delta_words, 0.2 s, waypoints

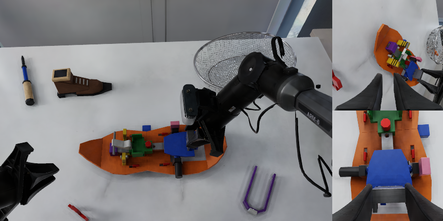R 58 551 300, -50 86 -9, -5 7 100, 38. L -221 489 187, 49 67 56, 45 -74 50, 15. Camera 643, 0 83 56, 100 0 0

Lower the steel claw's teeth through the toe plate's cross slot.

R left 1 down 5 near 1 tipaway 0 close 38 L open 1
